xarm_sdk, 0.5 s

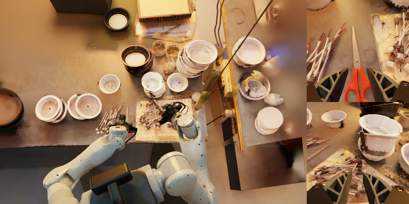R 331 -301 96, 69 23 -68, 31 -95 -1, 18. L 344 -89 36, 41 -24 -88, -49 -87 1, 33. Camera 5 -115 1377, 28 -12 -95, -39 -92 0
right.set_servo_cartesian([330.6, -300.9, 96.4, -179.5, -47.0, 17.7])
right.set_gripper_position(194)
left.set_servo_cartesian([344.3, -88.8, 36.1, 179.4, -28.4, -28.9])
left.set_gripper_position(357)

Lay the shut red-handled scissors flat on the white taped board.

right.set_servo_cartesian([330.6, -300.7, 96.2, -179.4, -46.9, 17.6])
right.set_gripper_position(179)
left.set_servo_cartesian([348.1, -95.4, 38.3, 180.4, -28.0, -24.0])
left.set_gripper_position(367)
